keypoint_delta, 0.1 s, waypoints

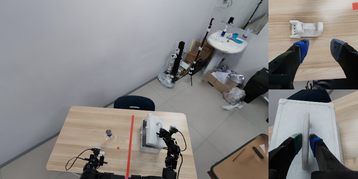R 216 999 423, -21 45 87, 85 52 -7, 10. L -256 1136 263, 9 82 57, 99 1 -16, 35. Camera 1242, 0 78 63, 100 -1 0

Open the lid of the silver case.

R535494498509497503491487505 L500501499495498502504498501
